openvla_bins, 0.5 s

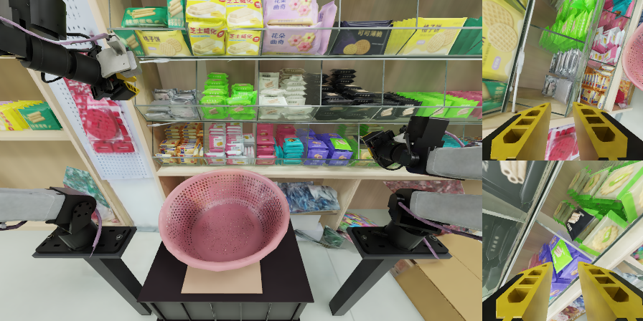R 453 -57 597, 7 -27 96, 57 80 19, 34. L -294 -205 459, 38 -10 92, 30 96 -2, 29. Camera 428, 0 -83 -55

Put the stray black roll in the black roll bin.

169 124 122 117 109 173 88 128 128 128 128 128 128 77
